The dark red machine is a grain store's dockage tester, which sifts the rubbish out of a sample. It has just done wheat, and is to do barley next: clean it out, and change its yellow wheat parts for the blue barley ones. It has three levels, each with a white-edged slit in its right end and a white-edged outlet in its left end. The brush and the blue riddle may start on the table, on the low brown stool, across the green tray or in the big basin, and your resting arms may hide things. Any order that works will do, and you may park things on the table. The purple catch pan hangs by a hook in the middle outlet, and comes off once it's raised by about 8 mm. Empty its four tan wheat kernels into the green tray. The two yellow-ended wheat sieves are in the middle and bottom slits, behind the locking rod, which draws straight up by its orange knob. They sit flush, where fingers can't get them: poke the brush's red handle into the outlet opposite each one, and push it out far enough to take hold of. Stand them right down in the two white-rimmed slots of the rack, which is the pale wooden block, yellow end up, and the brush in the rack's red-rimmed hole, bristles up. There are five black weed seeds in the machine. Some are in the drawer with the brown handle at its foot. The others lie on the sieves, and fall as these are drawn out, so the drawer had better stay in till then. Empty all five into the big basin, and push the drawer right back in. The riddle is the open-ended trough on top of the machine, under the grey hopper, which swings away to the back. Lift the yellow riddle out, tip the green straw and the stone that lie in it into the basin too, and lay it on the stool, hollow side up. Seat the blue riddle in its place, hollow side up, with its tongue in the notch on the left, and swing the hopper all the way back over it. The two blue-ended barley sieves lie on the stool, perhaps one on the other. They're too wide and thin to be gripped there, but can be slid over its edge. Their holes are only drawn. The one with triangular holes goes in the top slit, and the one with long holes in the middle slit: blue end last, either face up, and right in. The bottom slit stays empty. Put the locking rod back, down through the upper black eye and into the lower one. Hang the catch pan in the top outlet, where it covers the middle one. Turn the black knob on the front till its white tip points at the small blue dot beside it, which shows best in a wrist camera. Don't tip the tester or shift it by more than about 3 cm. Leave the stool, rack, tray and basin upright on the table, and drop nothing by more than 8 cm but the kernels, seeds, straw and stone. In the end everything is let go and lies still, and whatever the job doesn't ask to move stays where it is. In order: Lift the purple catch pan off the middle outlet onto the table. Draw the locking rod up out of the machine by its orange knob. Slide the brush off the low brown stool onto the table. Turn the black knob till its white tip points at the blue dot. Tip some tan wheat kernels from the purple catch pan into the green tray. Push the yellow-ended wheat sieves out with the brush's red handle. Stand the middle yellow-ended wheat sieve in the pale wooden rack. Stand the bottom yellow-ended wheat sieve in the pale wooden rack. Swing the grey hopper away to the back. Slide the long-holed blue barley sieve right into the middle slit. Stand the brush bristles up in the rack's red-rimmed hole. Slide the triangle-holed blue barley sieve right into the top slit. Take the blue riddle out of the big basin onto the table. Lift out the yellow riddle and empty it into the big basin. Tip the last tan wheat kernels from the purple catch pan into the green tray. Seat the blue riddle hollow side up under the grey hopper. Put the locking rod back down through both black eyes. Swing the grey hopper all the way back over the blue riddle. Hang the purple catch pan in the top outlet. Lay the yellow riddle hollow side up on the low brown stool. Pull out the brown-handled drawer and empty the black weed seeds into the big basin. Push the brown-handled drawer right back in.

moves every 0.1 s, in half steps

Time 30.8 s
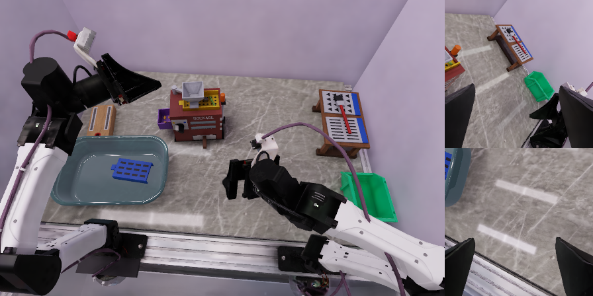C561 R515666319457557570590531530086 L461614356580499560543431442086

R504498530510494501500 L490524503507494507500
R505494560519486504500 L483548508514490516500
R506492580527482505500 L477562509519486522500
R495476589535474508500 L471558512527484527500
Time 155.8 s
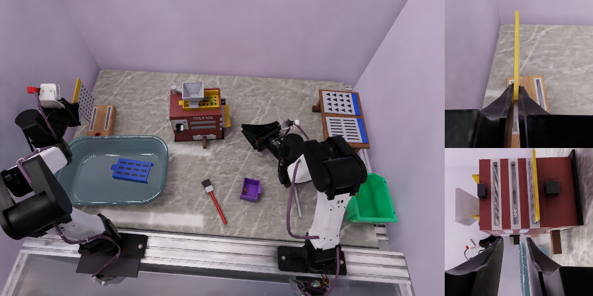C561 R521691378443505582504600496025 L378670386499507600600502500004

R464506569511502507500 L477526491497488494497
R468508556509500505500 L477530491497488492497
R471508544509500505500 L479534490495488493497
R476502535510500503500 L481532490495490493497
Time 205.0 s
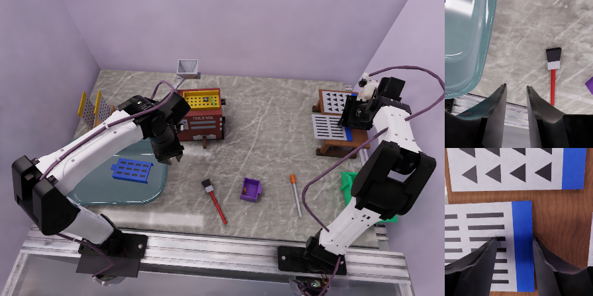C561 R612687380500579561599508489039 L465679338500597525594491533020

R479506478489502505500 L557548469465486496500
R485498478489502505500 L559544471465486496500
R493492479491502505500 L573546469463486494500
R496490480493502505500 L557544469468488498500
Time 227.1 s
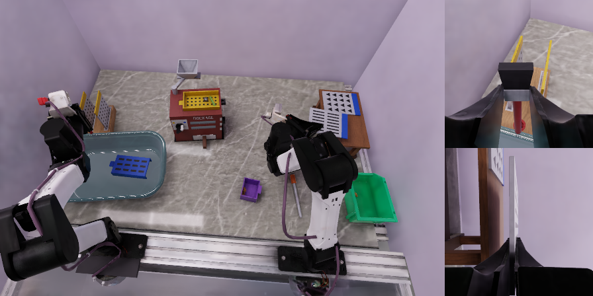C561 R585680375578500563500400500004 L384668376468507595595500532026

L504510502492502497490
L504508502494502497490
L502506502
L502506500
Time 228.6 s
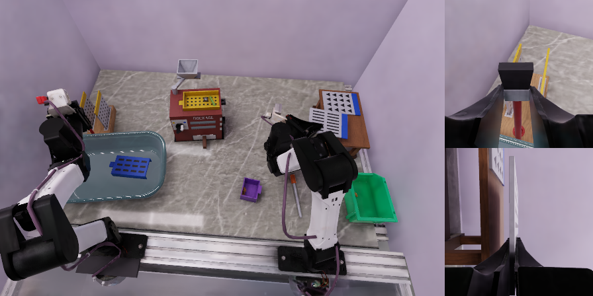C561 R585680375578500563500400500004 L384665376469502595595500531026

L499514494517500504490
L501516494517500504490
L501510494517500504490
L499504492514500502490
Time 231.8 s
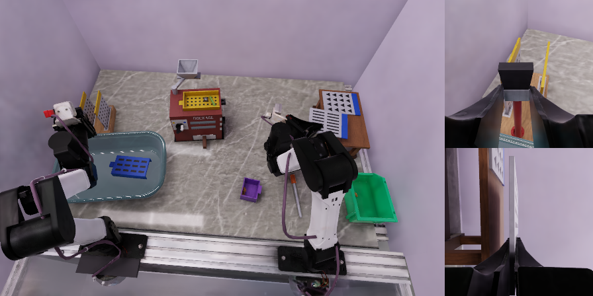C561 R585680375578500563500400500004 L384672376470495595595499530026

L500512500
L500516500
L500522500
L500522500
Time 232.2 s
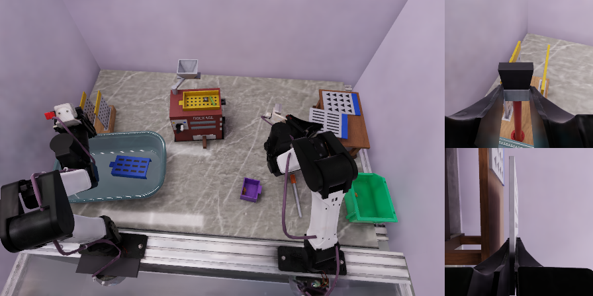C561 R585680375578500563500400500004 L384672376470491595595499530026

L500528500
L500534500494500499490
L500534500492500499490
L502532498492500499490
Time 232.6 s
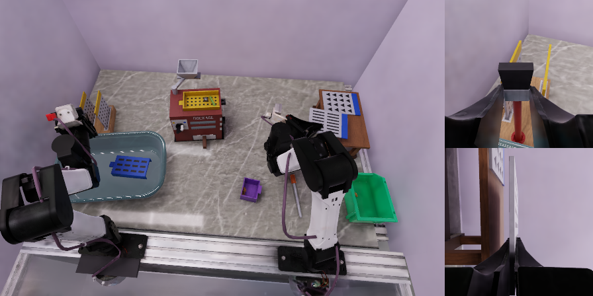C561 R585680375578500563500400500004 L383673376469491595595499531026

L502526496492500499490
L502518496
L502516496
L502516498
L500516498
L500516498
L502516498
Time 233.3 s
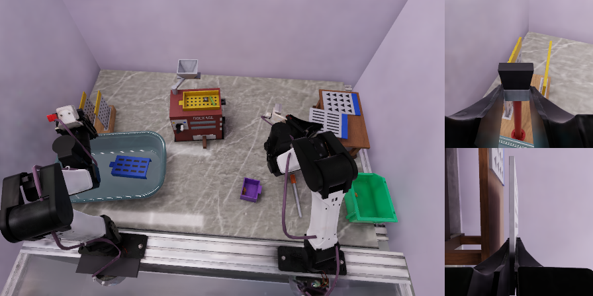C561 R585680375578500563500400500004 L383675376469491595595499531026

L500514498
L500510500
L500506500
L500506500
L500506500
L500504500
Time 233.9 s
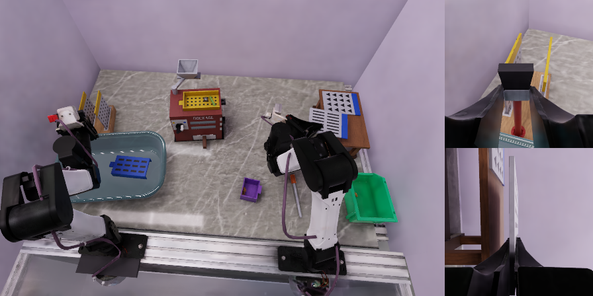C561 R585680375578500563500400500004 L384676376469493595595499531026

L500504500
hold
hold
L500494500
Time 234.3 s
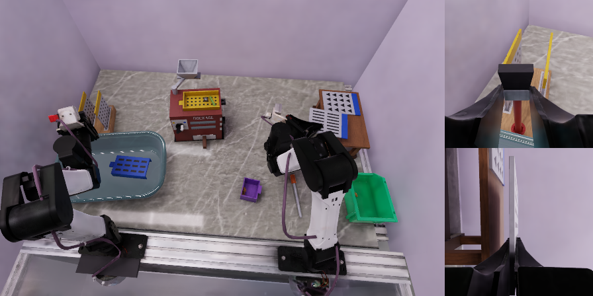C561 R585680375578500563500400500004 L384677376469494595595499531026

L500494500
L500494500
L498500502
L498506502
L498512502
L498506502
L500498500506500501490
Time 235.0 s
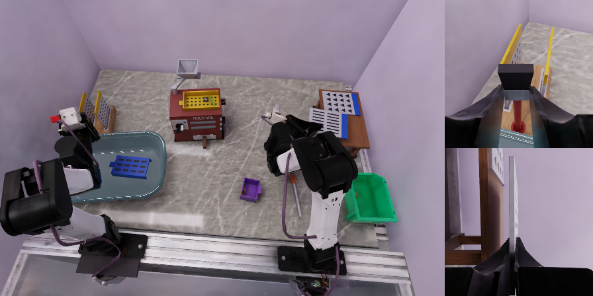C561 R585680375578500563500400500004 L384679376469495595595500531026

hold
hold
hold
hold
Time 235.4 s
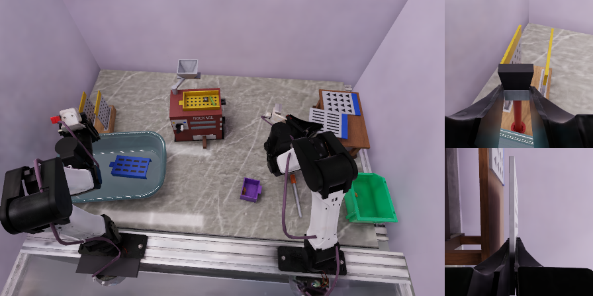C561 R585680375578500563500400500004 L384679376469494595595500531026

R476484489498488504496 L500498500502498500520
R455466477495474509496 L500498500502498500520
R450458472495470511496 L500498500502500500519
R432438470500462516496 L500492502
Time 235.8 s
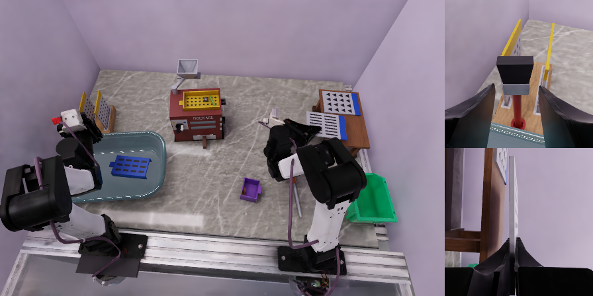C561 R582678372572505569502400505004 L384681376469496595595500531045

R424442469500456520496 L500484504
R440470473496464515496 L498484502
R436484469492462515496 L498484502
R432490468490458515496 L498484502
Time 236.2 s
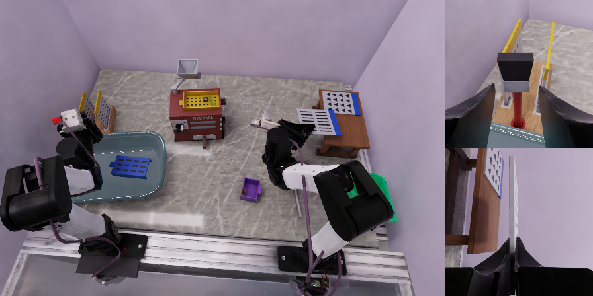C561 R573671367558509581508401506004 L384681376469496595595500531045

R427494460488456516496 L513480476504502503500
R427486458492456517496 L529474452505506505500
R435486465494462517496 L540472433505510505500
R433498462490458515496 L560462442508522513500
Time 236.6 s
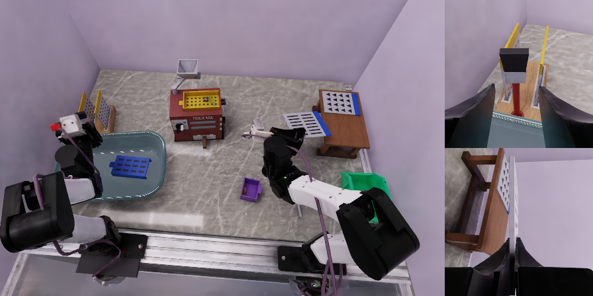C561 R563669362538516591513402512004 L387676369471490595596500529045

R426502456488454516496 L572466461506534519500
R441502465492464513496 L560490481498530516500
R437496463492462515496 L569494484498536518500
R433498460490460515496 L576490483498540520500
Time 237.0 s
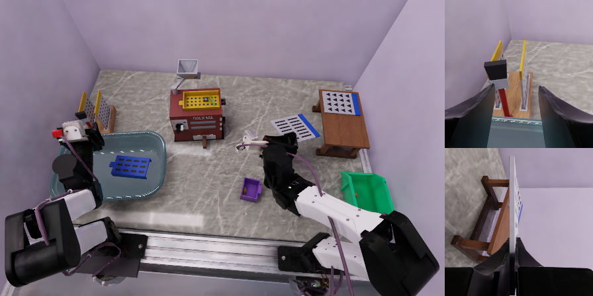C561 R554668357519522596516403519004 L395669365485483597598507516045

R419500449488452516496 L588484475501546524500
R413494444490446519496 L596478474505550528500
R413496444490446519496 L598486474506550530500
R413500444488446520496 L600500474501550528500
